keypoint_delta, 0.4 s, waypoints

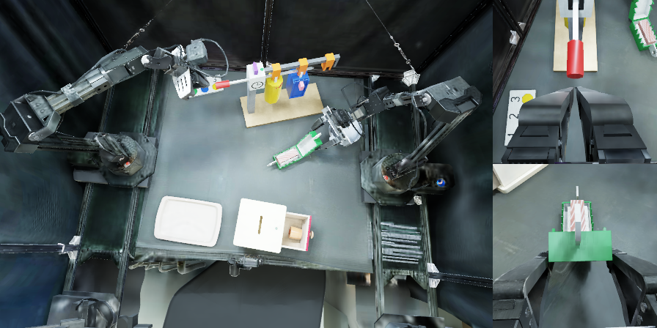R 240 979 360, -81 43 -41, -45 0 89, 54. L -121 796 481, 63 76 14, 21 0 -98, 0. Camera 1054, 0 96 27, 100 0 0

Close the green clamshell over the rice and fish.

R486479494512529510517529502 L500500500500500500500500500
